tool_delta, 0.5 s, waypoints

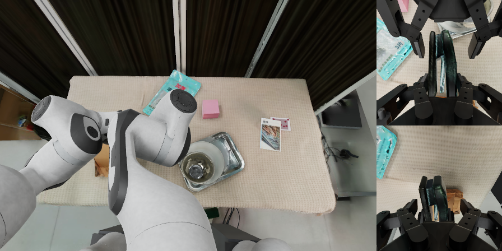R -147 705 214, -43 90 -2, 5 0 -100, 74. L -198 717 218, 42 91 3, 7 0 -100, 46. Camera 877, 1 93 37, 100 -1 0

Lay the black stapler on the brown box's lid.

R502498482501501500501 L497503497500501500460
